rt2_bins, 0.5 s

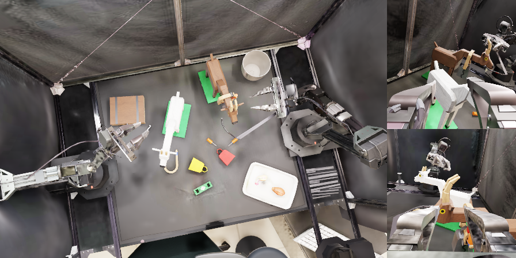R 132 -217 263, 3 100 -4, 99 -3 11, 35. L 113 205 265, 45 -88 -16, -83 -48 29, 42. Camera -89 61 1346, 15 -4 -99, -19 -98 1

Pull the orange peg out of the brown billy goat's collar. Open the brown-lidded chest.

0 153 124 89 111 142 144 130 141 137 103 151 145 155 107
